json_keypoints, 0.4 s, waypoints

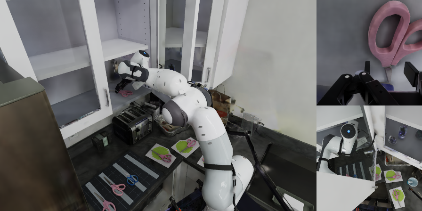R 847 86 494, 50 32 -81, -54 84 0, 58. Camera -211 460 1067, 71 -46 -54, -55 -84 0
{"arm": {"points": [787.1, 47.0, 590.9, 868.1, 52.8, 494.3, 825.7, 118.4, 494.3]}}

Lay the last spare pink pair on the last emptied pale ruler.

{"arm": {"points": [785.8, 49.6, 591.4, 866.2, 54.9, 494.2, 824.2, 120.4, 494.3]}}
